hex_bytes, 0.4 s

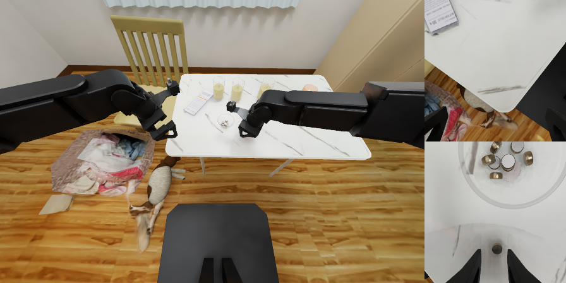R 122 441 293, -19 98 10, 50 1 87, 25. L -148 347 265, 28 94 19, 57 0 -82, 99. Base. Camera 468, 0 87 50, 100 0 0

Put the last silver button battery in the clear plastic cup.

7DB81984C7F17FA80FBE1800800800800800800019800800800
